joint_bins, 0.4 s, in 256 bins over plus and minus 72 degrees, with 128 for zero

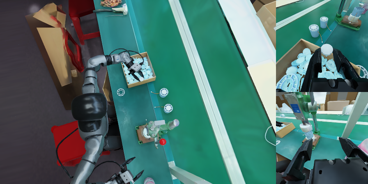R joints 80 -73 -23 -21 76 -46 33, 169 -271 181, 88 41 -25, 41 -91 -6, 72. L joints -17 78 -19 17 -51 -1 -58, 293 228 96, 46 -73 -50, -84 -55 3, 28. Camera 188 -177 1196, 6 28 -96, 98 -20 0

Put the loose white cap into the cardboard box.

128 128 128 128 128 128 128 232 123 119 126 147 135 118 118 26
